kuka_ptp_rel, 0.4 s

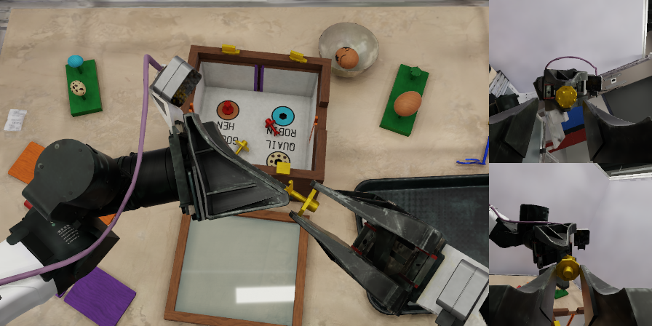R joints 51 35 28 41 -17 -17, 147 -67 407, 28 81 52, 76 -52 39, 30. L joints -43 67 51 31 39 -79, 170 -29 399, 13 -97 20, -37 14 92, 58. Camera 0 2 855, 40 0 -92, -1 -100 0

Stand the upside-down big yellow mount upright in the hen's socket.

R: GRIP(20.0)
L: PTP_REL {A1 -0.16, A2 0.08, A3 0.04, A4 0.00, A5 -0.12, A6 0.03}
L: GRIP(57.9)
